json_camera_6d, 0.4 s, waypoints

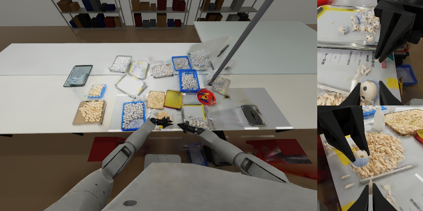R 199 192 940, -83 -23 51, 48 -76 44, 5. L 132 177 940, 92 13 37, 8 87 -49, 23. Base. Head 0 62. Camera 983, 0 -48 -88
{"right": {"position": [0.199, 0.192, 0.940], "rotation": [-0.287, -0.607, -0.741, 0.477, -0.761, 0.439], "gripper": 0.005}, "left": {"position": [0.132, 0.177, 0.940], "rotation": [0.389, -0.476, -0.789, 0.076, 0.870, -0.488], "gripper": 0.023}, "base": [0.000, 0.000, 0.000], "head": [0.000, 1.078]}

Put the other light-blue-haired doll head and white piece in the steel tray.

{"right": {"position": [0.199, 0.189, 0.939], "rotation": [-0.276, -0.577, -0.769, 0.445, -0.786, 0.430], "gripper": 0.003}, "left": {"position": [0.150, 0.176, 0.938], "rotation": [0.372, -0.467, -0.802, 0.058, 0.874, -0.482], "gripper": 0.019}, "base": [0.000, 0.000, 0.000], "head": [0.000, 1.078]}
